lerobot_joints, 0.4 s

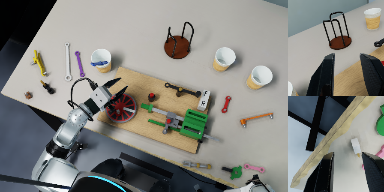R joints -9 -101 29 8 -27 -35 40, 208 -357 48, 17 -12 -98, 76 64 6, 29. L joints 1 28 4 -36 -12 23 -18, 314 147 159, 92 -38 -9, -39 -88 -25, 28. Camera 61 -52 944, 30 14 -94, 43 -90 0
{"right_j1.pos": -9.2, "right_j2.pos": -100.7, "right_j3.pos": 29.1, "right_j4.pos": 8.3, "right_j5.pos": -26.6, "right_j6.pos": -34.6, "right_j7.pos": 39.7, "right_grip.pos": 36, "left_j1.pos": 0.5, "left_j2.pos": 27.9, "left_j3.pos": 4.5, "left_j4.pos": -35.5, "left_j5.pos": -12.3, "left_j6.pos": 23.4, "left_j7.pos": -18.3, "left_grip.pos": 35}

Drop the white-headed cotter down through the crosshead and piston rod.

{"right_j1.pos": 2.2, "right_j2.pos": -109.6, "right_j3.pos": 32.0, "right_j4.pos": -19.7, "right_j5.pos": 1.6, "right_j6.pos": 19.2, "right_j7.pos": 28.1, "right_grip.pos": 36, "left_j1.pos": 0.5, "left_j2.pos": 27.9, "left_j3.pos": 4.5, "left_j4.pos": -35.5, "left_j5.pos": -12.3, "left_j6.pos": 23.4, "left_j7.pos": -18.3, "left_grip.pos": 37}
